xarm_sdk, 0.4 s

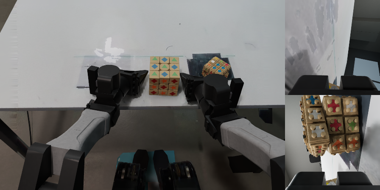R 617 -86 38, 95 7 -29, -29 3 -96, 0. L 635 34 34, 89 -36 -29, 29 -5 95, 0. Camera 110 48 629, 59 0 -81, -2 -100 -1
right.set_servo_cartesian([616.5, -85.7, 37.7, -106.9, 2.6, -86.6])
right.set_gripper_position(0)
left.set_servo_cartesian([634.6, 33.8, 33.8, 107.0, 3.6, 68.8])
left.set_gripper_position(0)

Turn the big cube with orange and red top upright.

right.set_servo_cartesian([617.4, -85.2, 46.3, -105.9, 2.9, -86.6])
left.set_servo_cartesian([634.2, 33.9, 39.0, 106.6, 3.7, 68.5])
